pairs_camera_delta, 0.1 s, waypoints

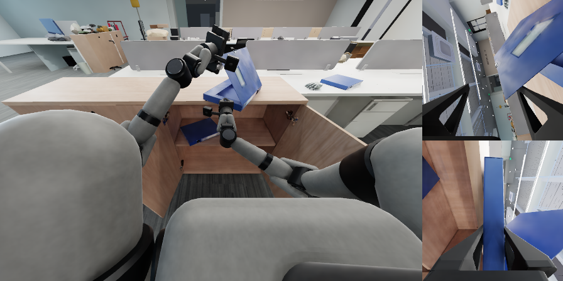R 73 -202 625, 3 -72 69, 0 -69 -72, 34. L 50 -365 480, 55 -55 62, -24 61 76, 89. Base. Camera 1219, 0 -70 -72

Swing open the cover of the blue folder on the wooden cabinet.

R: position x=+0 y=+0 z=+0 rotation rx=+0.1 ry=+0.1 rz=-0.3 grip=-34 | L: position x=+18 y=-1 z=-18 rotation rx=-2.4 ry=-1.8 rz=+1.2 | base forward=+0 left=+0 turn_left=+0.0
